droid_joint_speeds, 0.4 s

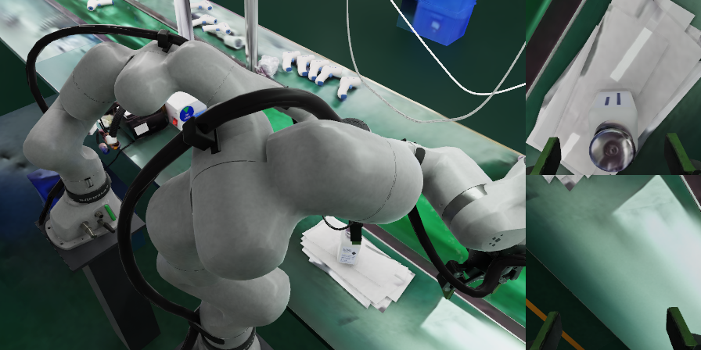R joints 19 -17 -59 -131 -17 121 -81, 358 -636 262, -1 0 -100, 80 -60 -1, 86. L joints -53 42 -5 -83 7 134 -5, 420 -340 141, 12 -14 -98, -82 -58 -2, 85. Camera -255 -660 1040, 50 50 -71, 71 -71 1

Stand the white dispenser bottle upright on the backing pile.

[0.00, 0.00, 0.00, 0.00, 0.00, 0.00, 0.00, 0.00, 0.05, -0.42, -0.05, -0.20, -0.03, -0.22, 0.02, 0.00]
